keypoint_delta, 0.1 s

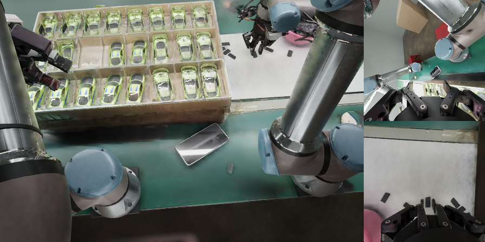R 278 761 713, 0 100 0, -99 0 -13, 27. L -240 410 318, 77 62 -16, -60 79 12, 87. Camera 788, -1 88 47, 100 1 0

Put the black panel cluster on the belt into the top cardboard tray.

R499503501504500502495499501 L500500500500500500500500500
